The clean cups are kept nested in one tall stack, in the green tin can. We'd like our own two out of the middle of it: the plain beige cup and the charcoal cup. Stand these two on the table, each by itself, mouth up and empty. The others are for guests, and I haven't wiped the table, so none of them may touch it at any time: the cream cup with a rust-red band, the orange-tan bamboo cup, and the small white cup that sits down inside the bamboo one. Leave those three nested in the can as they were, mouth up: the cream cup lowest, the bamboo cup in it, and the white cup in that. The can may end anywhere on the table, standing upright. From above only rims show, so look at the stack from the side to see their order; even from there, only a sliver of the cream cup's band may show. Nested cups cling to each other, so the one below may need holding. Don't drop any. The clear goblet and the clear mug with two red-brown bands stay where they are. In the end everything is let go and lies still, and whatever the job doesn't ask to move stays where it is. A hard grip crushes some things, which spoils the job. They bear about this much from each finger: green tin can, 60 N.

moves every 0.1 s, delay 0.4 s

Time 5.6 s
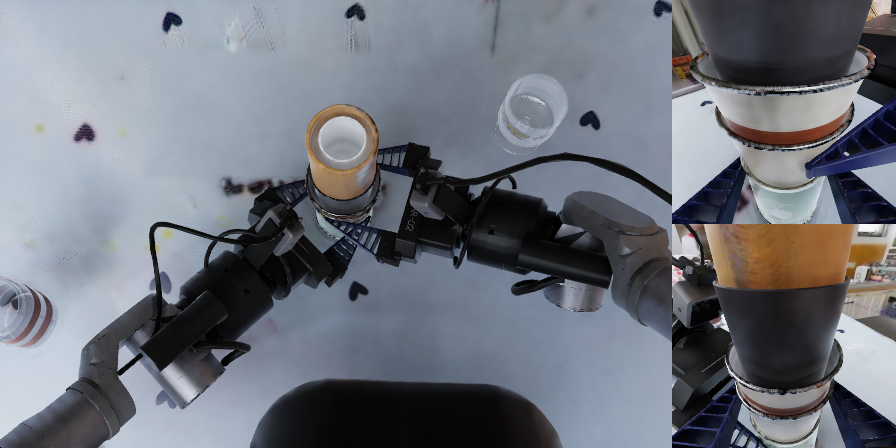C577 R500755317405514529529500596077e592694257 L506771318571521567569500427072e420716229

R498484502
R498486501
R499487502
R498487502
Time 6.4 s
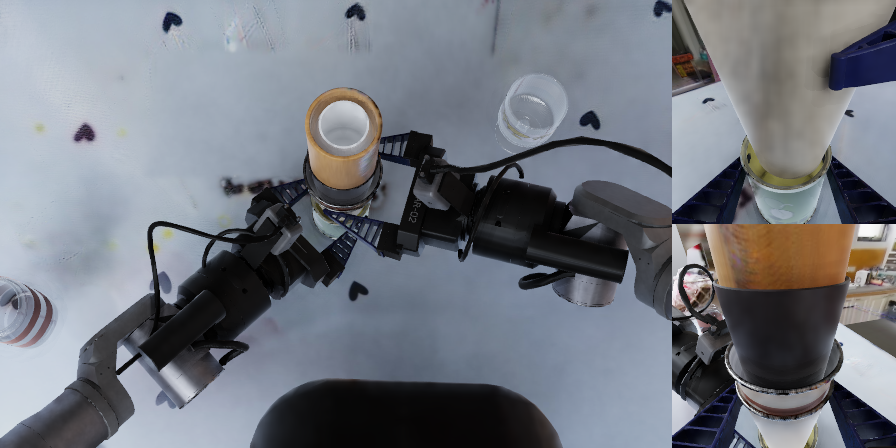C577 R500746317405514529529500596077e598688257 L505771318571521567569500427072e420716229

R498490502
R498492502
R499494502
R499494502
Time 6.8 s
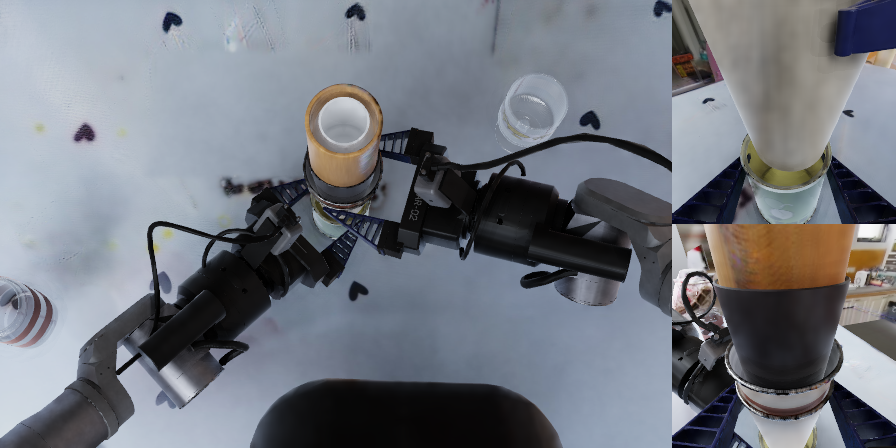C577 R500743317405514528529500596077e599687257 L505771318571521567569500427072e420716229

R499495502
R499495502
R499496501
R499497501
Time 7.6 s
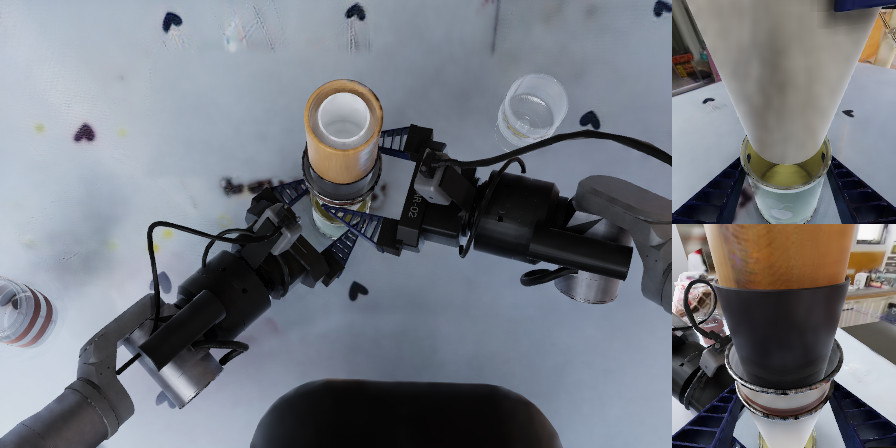C577 R499741317405513529529500596077e600686257 L505771318571521567569500427072e420716229

R509500486500502500490 L500500500500500500532
R514501477500503500490 L495500494500500500523
R515501471500503500490 L489500488500500500505
R514502472500503500490 L482500479500501499500
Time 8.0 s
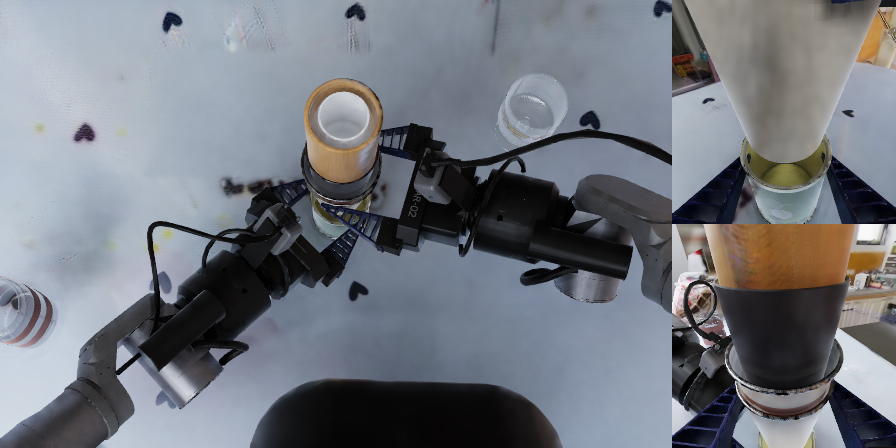C577 R500741317405512529529500596077e601686255 L505771318571521567569500427080e420716229

R512502475500503501490 L479498474501502499500
R510502480499503501490 L482500474500503499500
R510506481499503500490 L488496471500503499500
R509508481 L491491467501504499500
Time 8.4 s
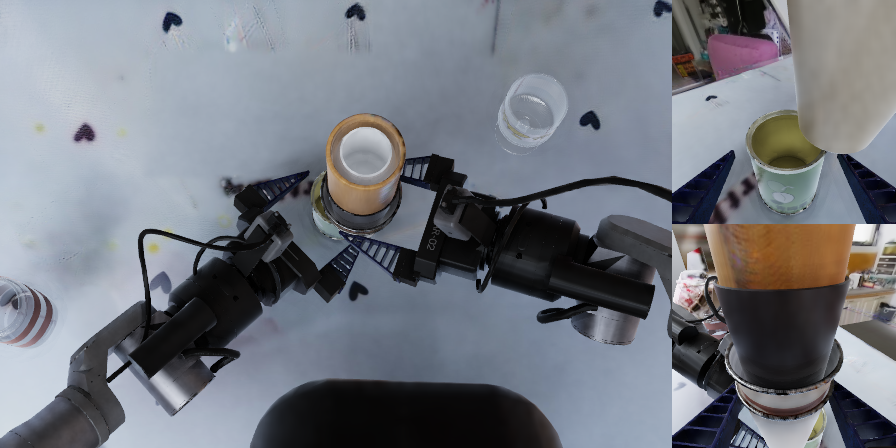C577 R506742306407513534534499594077e608686246 L499771313571520567568500427103e415714225

R509510481500502500490 L492490466501504498500
R508513484500503500490 L497487467501504498500
R507517486500503500490 L503485465501504499500
R506518487500503501490 L506483465501503498500
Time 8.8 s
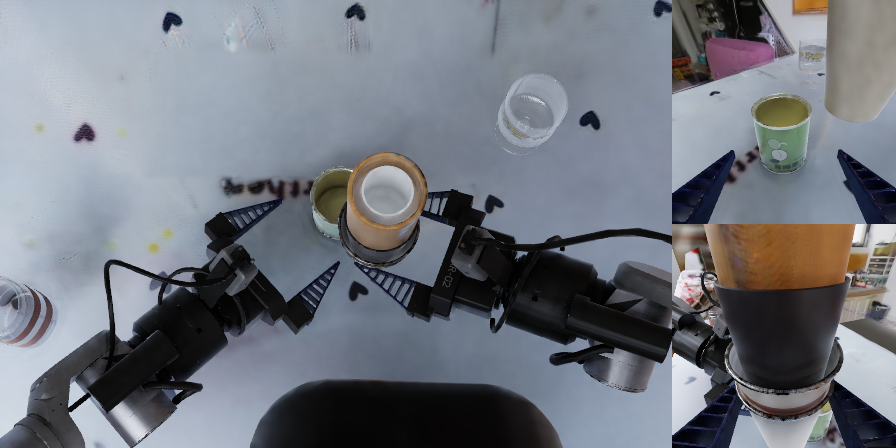C577 R510744299408513537537500593077e612687238 L493769303574518565566500425103e408710219

R504520490 L507482467501503498500
R502522493 L508481469501504499500
R501522494500501500490 L509482471501504499500
R501514495 L506489482
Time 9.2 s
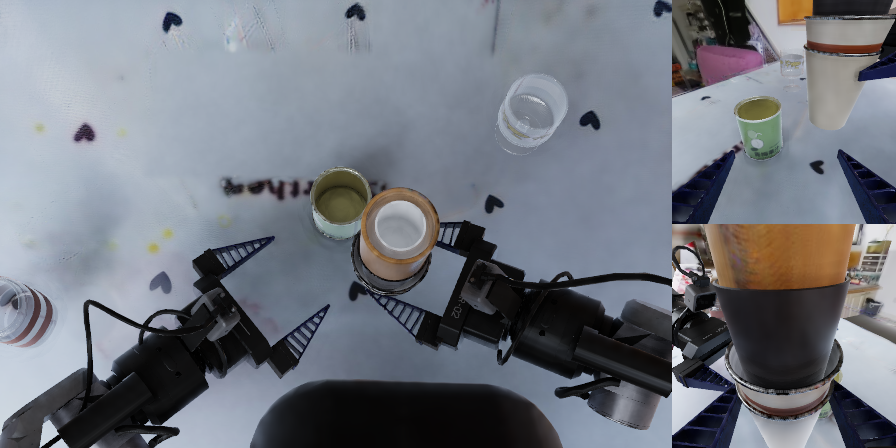C577 R513750294410513541541499591077e612690232 L492763290578516561562500422103e402706212

R500512496 L513495493
R499513498 L519496499500502499500
R498514497 L520495499
R499511498 L516497500
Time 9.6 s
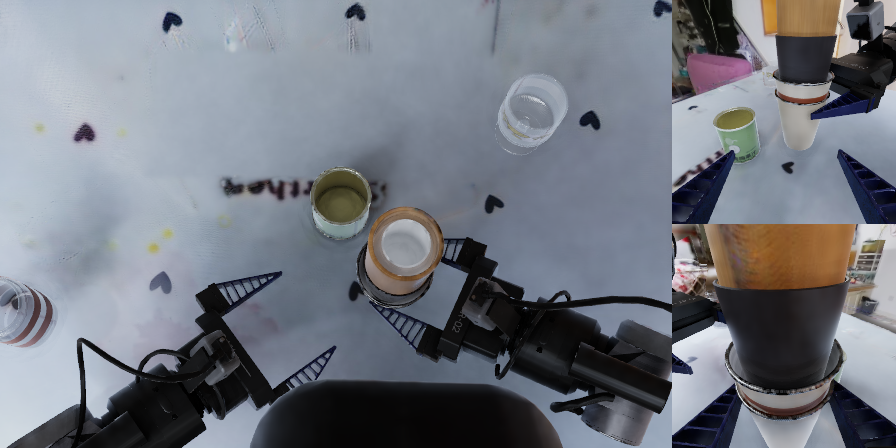C577 R514758292411513543543499590077e609695230 L495756280580513558559500419103e400703206

R499508498 L514497499501501499500
R498505498 L509498499
R498503498 L506501500
R498503497 L506501501
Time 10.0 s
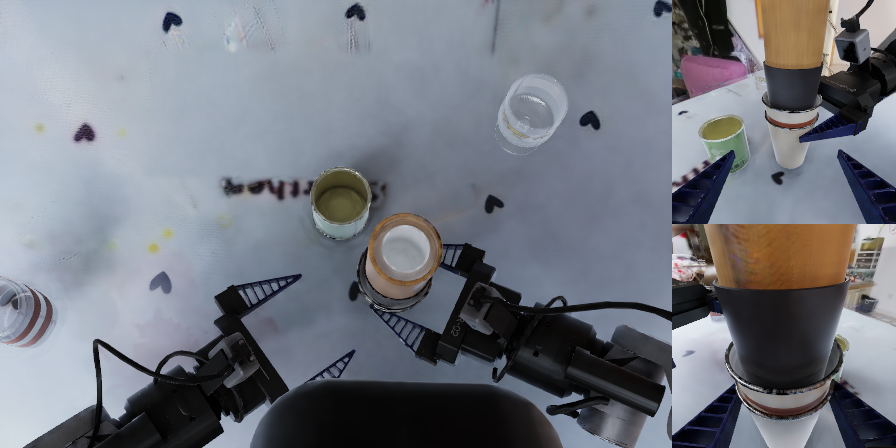C577 R514763292411512543543499590077e606698230 L501755280581513557558499418103e402704206

R498503497 L507501502
R498503497 L506502502
R498503497 L506502501
R498503498 L506502501
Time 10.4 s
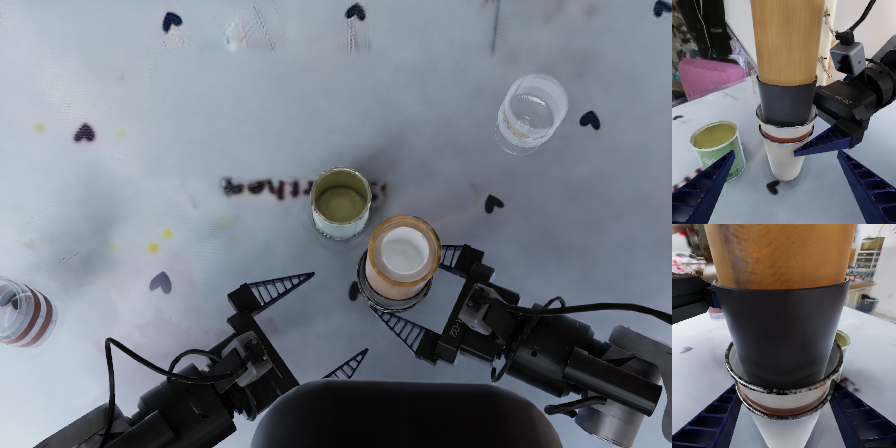C577 R515765292411513543543499590077e605699231 L504754281581511557557499418103e404706207

R498502498 L505501501
R498501497 L503501499
R498501497 L502501498
R498501497 L501502498
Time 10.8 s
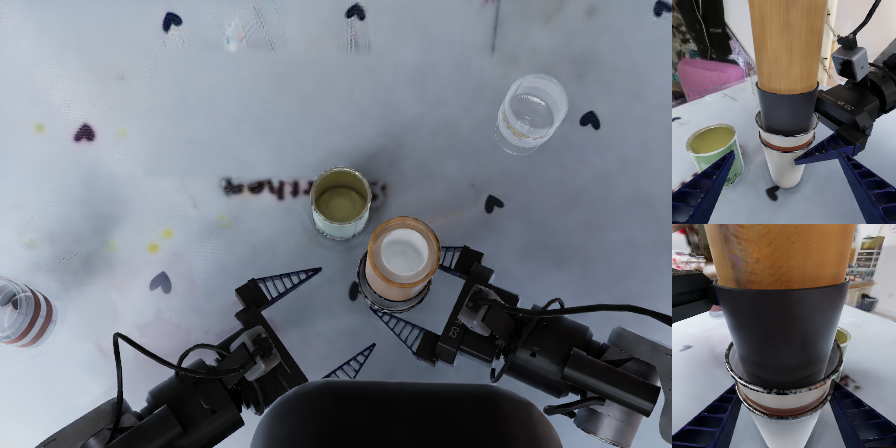C577 R515766292411513543543499590077e604700231 L506755282581511557557499418103e405707207

R498500497 L501502498
R498500497 L502501498
R499501498
hold
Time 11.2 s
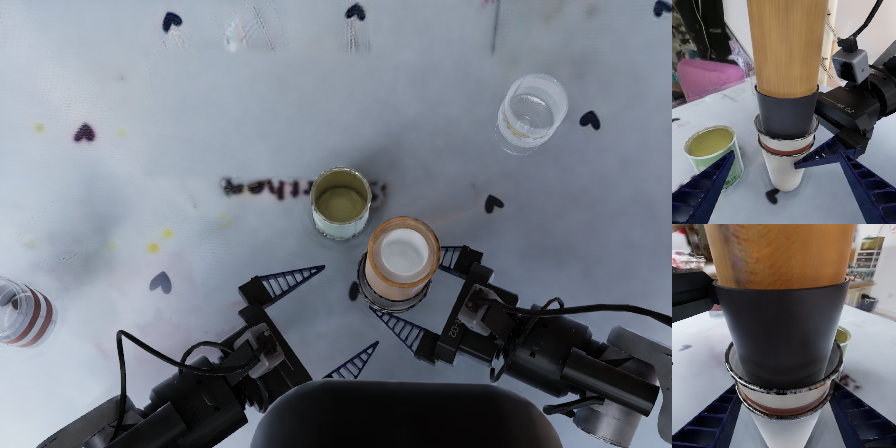C577 R515766292411512543543499590077e604700231 L506755282581511557557500418103e405707208

hold
hold
L511501507
L521502515
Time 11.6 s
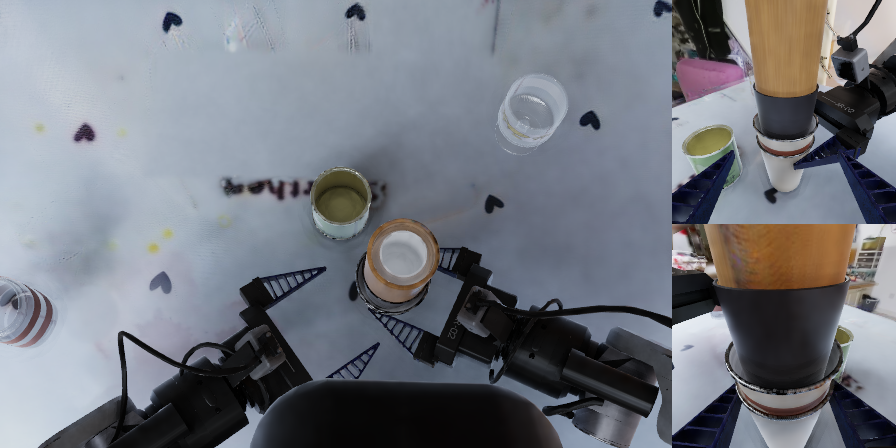C577 R514766292410512543543499590077e604700231 L507755282582512557557500418103e406708208

L525502519
L525504518
L520503515
L515502511
L507502506500500501463
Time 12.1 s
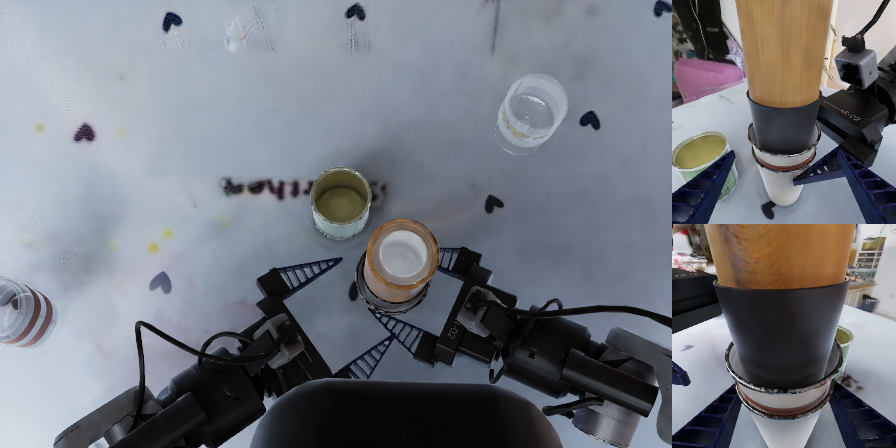C577 R514766292410512543543499590077e604700231 L514756287582512557557500418103e411711211

L502501502500500501463
L499500500500500500477
L500500499500501500485
L500500499500501500485
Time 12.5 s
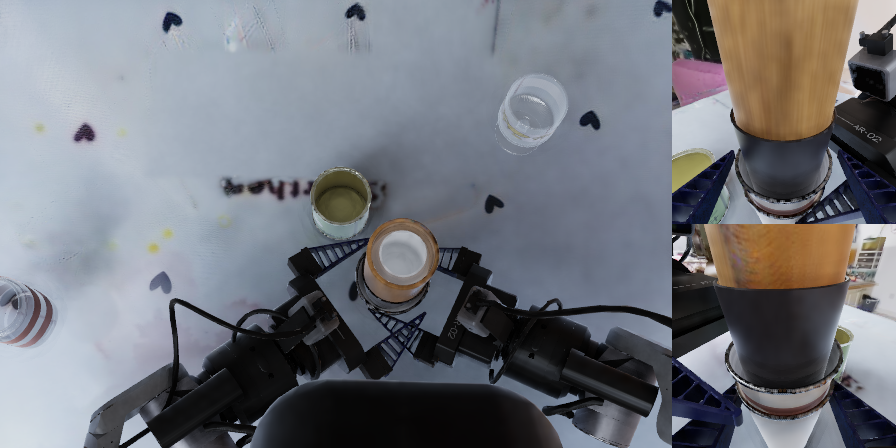C577 R514766292410512543543499590077e604700231 L521757291582512556557500418089e416715215

L501500499500500500485
L501497499
L501493499
L501482499
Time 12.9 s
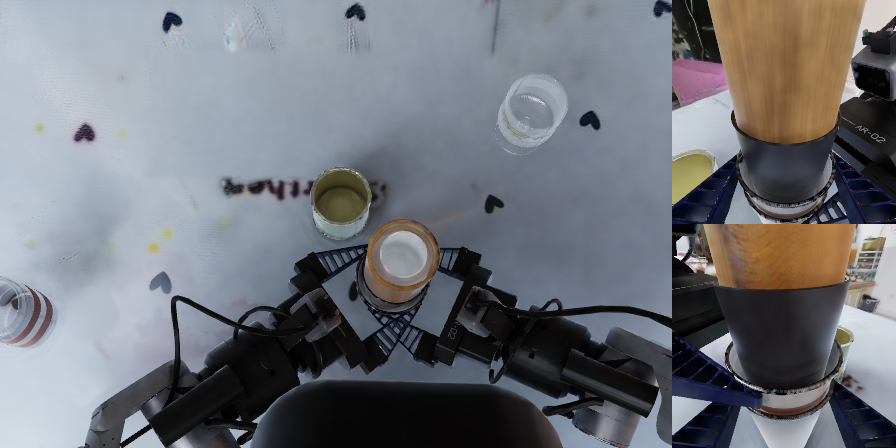C577 R514766291410512543543499590077e604700231 L520757291582512556557500418082e416715215

L501472500
L501467501
L501467502
L500467502
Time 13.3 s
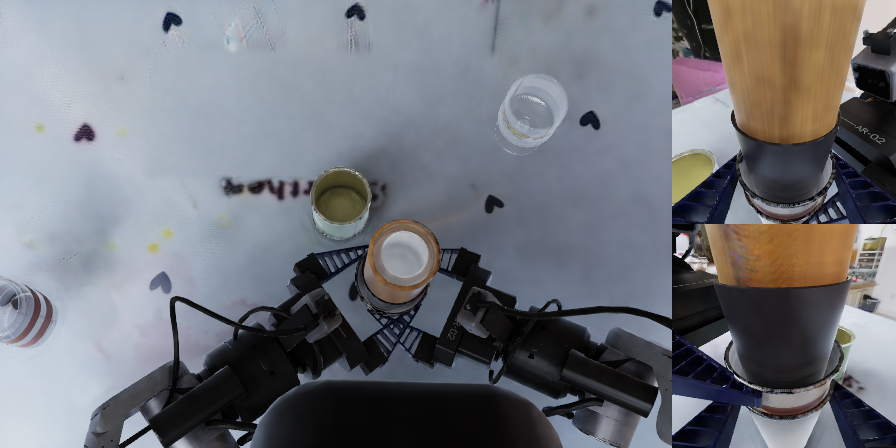C577 R514766291410512542543499590077e604700231 L520755291582514556557500418082e415714214

L500468502
L500469502
L500470502
L500481502
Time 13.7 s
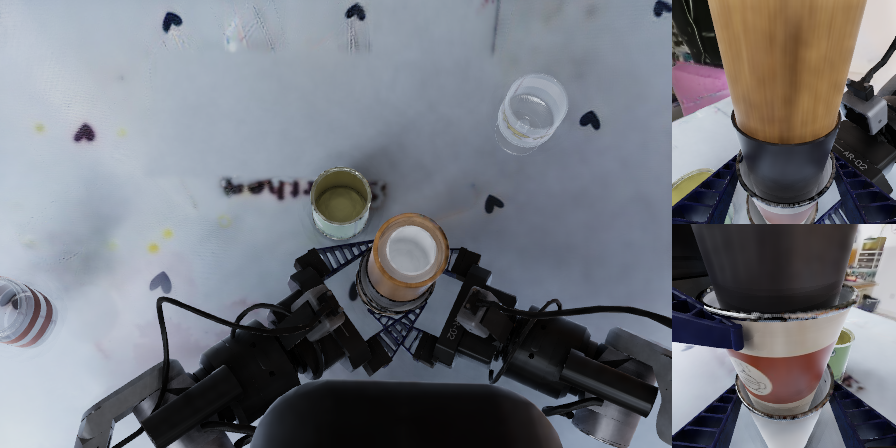C577 R514766291410512543543499590077e604700231 L521743290582513556556500417082e412713213

L499491502
L499497502
L499496502
L499496502
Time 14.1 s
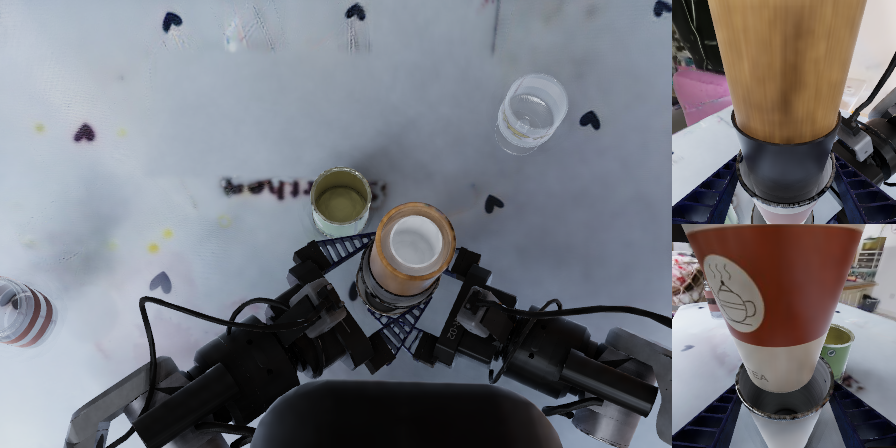C577 R514766291410512543543499590077e604700231 L521734290582513556556501417082e411712212

L499496503
L500498502
L500498501
hold
hold
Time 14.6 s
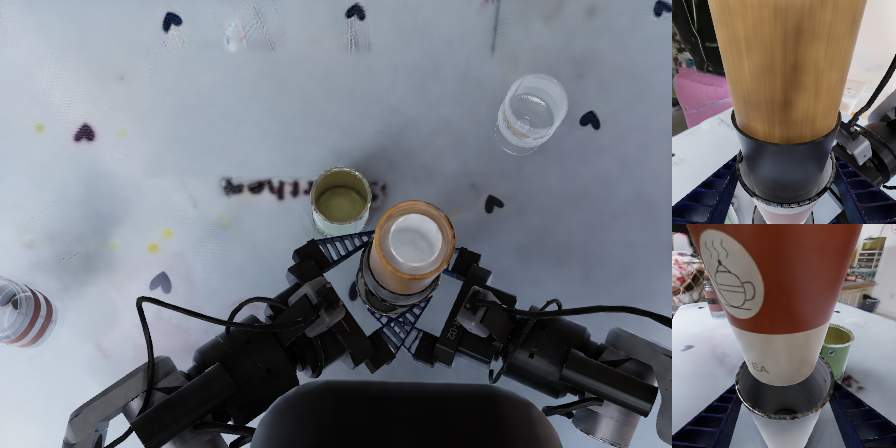C577 R514766291410512543543499590077e604700231 L521734291582513556557500418082e410711212

hold
R500500500500500500527 L496499507
R500500500500500500527 L492500514499500499490
R502491498500500500519 L488501521
R505483497 L485502525
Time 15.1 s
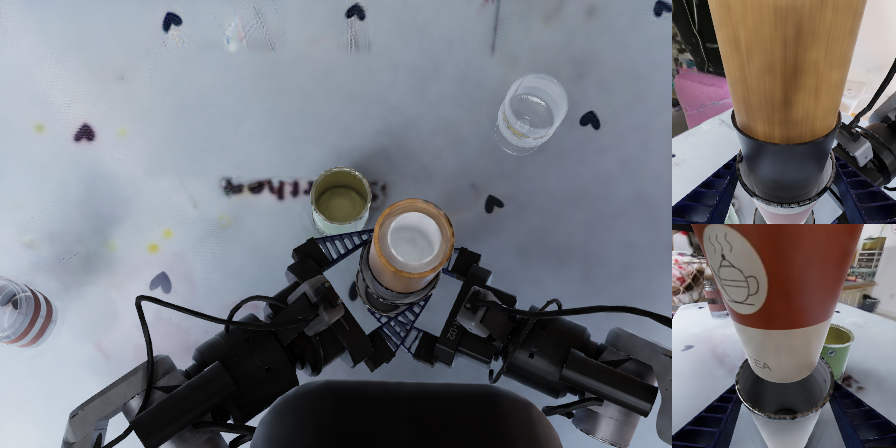C577 R514766291410512543543499590077e604700231 L521733291582512556557500418082e410711213

R509474499 L485501524
R511467501 L487502521
R510469502 L490502517500500500490
R509472508 L490503517
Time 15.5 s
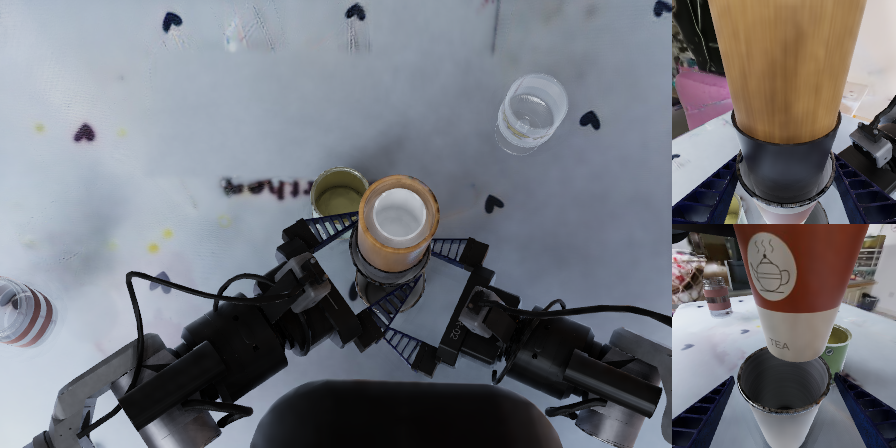C577 R516764291411513543543499590103e607697230 L516733298582512556557498418082e407709219

R510473515 L490504517
R511472520 L490504516499500500490
R505483511 L494503509
R500488511 L495505508
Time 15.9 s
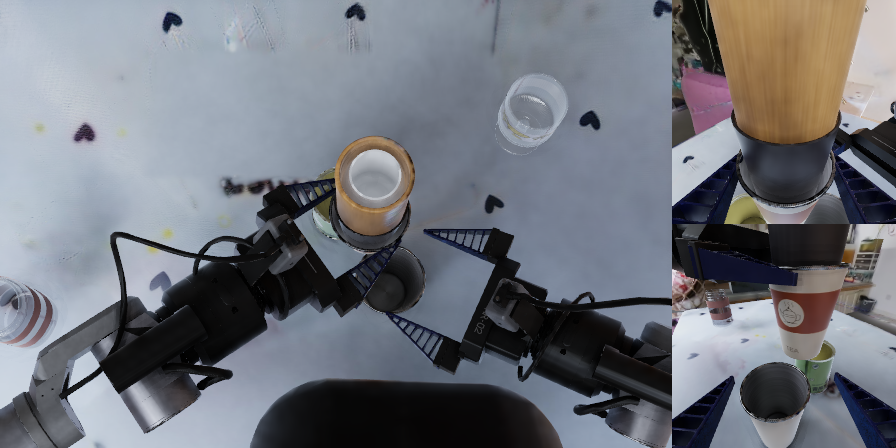C577 R521753292411513543543500590103e613689230 L512733306582511556557498418082e404706226

R497489514 L494506510
R498488517 L492506511
R499492513 L494505509
R499493510 L496505507
